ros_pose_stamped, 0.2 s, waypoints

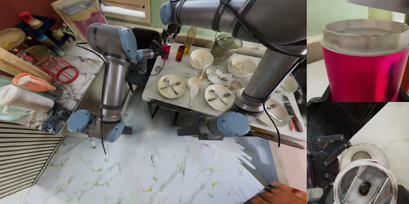R 672 -104 185, 15 8 -98, 50 -87 0, 86. L 699 -94 76, 57 -77 -28, -81 -59 -1, 81. Camera -70 3 648, 38 2 -92, 2 -100 -1
right_pose: {position: {x: 0.6717, y: -0.1043, z: 0.1848}, orientation: {x: -0.963, y: -0.256, z: -0.085, w: 0.021}}
right_gripper: {position: 0.0857}
left_pose: {position: {x: 0.6992, y: -0.0938, z: 0.0760}, orientation: {x: 0.712, y: -0.363, z: 0.538, w: 0.270}}
left_gripper: {position: 0.0811}

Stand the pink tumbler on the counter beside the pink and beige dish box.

right_pose: {position: {x: 0.6803, y: -0.0996, z: 0.1804}, orientation: {x: -0.962, y: -0.257, z: -0.086, w: 0.021}}
right_gripper: {position: 0.0716}
left_pose: {position: {x: 0.6992, y: -0.0937, z: 0.0760}, orientation: {x: 0.711, y: -0.363, z: 0.538, w: 0.270}}
left_gripper: {position: 0.0666}
